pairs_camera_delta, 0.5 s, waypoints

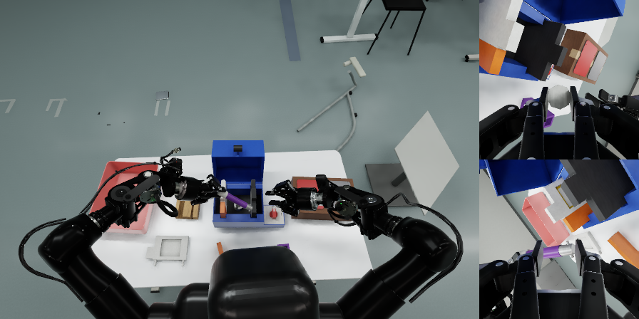R 110 136 952, -81 6 59, 33 87 37, 39. L -68 114 933, 71 17 69, 59 -67 -45, 27. Camera 1157, -1 -49 -87

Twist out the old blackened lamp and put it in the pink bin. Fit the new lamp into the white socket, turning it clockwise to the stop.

R: position x=-3 y=-31 z=+76 rotation rx=+9.5 ry=+22.6 rz=-22.2 grip=+5 | L: position x=+23 y=-12 z=+37 rotation rx=+17.0 ry=-15.3 rz=+24.5 grip=-27
